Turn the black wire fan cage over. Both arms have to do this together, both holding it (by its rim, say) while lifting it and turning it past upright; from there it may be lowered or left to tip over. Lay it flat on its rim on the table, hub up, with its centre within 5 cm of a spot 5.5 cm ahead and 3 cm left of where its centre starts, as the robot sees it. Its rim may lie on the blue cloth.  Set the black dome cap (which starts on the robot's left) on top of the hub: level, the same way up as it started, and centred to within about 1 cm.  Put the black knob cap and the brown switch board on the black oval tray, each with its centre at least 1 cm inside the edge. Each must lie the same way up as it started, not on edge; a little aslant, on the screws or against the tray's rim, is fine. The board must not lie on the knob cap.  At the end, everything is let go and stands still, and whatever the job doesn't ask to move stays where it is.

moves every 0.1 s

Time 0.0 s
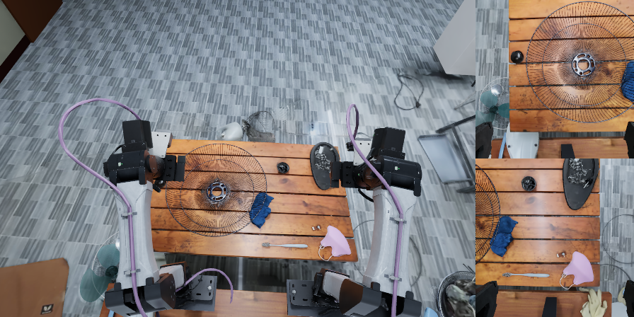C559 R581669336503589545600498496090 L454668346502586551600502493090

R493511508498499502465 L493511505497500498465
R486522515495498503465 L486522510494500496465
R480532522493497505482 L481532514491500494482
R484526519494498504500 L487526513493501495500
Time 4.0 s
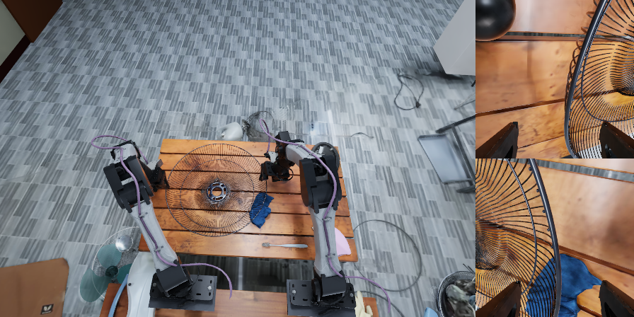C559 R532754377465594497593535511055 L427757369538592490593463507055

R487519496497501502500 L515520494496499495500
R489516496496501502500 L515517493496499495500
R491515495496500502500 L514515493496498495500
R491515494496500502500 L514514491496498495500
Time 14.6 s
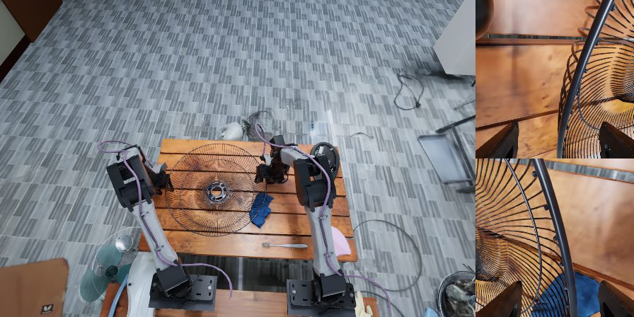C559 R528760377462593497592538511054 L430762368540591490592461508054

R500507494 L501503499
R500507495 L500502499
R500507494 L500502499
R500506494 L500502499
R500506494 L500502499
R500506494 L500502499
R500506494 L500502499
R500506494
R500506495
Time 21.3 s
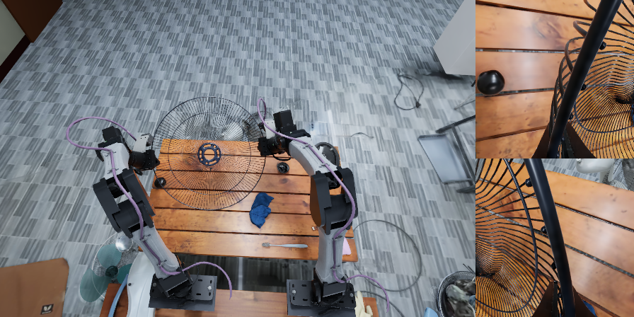C559 R523714393457579544589527537003 L430719381537583542593463492003

R494432540539498504497 L493439539540497503497
R494432539540498504497 L493439540541497503497
R494430539541498505497 L493437541541497504497
R493429539541498505497 L492436541542497504497
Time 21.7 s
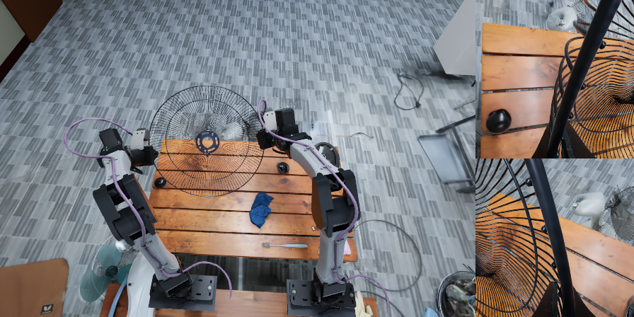C559 R522707400455567559588520544003 L429713388535572560593467486003

R493427538542498505497 L492434541543497504497
R493426537543497505497 L492434541544497504497
R493428535543497506497 L492433540545497505497
R493432534543497507497 L491434540545496506497
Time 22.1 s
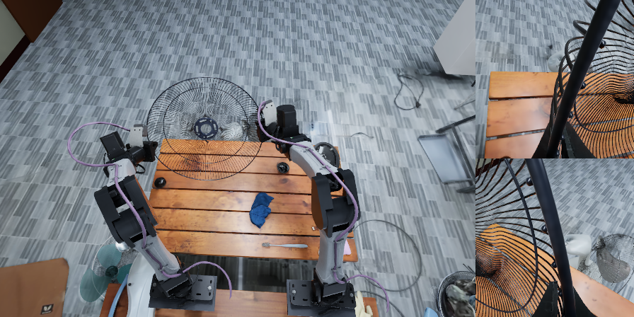C559 R521697410453546575586504550003 L428708397533550580594472479003

R493436534543497508497 L490435539544496506497
R493442532543496508497 L490439538544496507497
R495447529542497508497 L492446536543496506497
R496449526541496507497 L493450533542496505497
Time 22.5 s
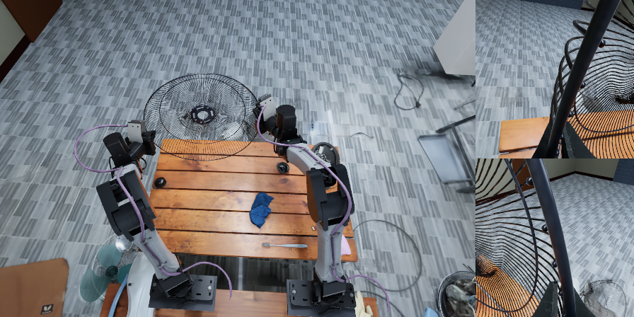C559 R519692420450521584585492552003 L426703408529525592595482475003

R496445524542496507497 L495446531543496505497
R496441520541496507497 L495441527543496505497
R496438515540496507497 L495437523541496505497
R498436510537496507497 L495433518539497505497
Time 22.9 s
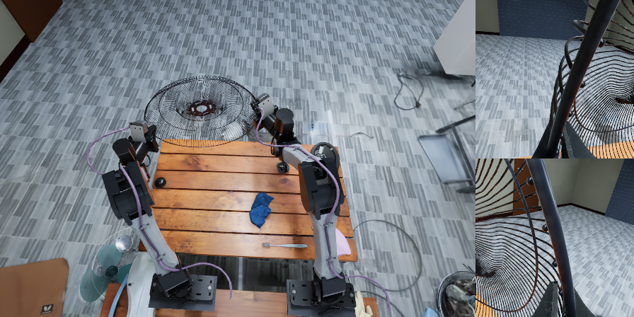C559 R517692428448501585584481551003 L424705416527504596596489474003

R500439503531496507497 L497434511532497505497
R501443500528497506497 L498437506529497504497
R502449498526497506497 L499443505527497504497
R501453500525497506497 L499449506527497503497
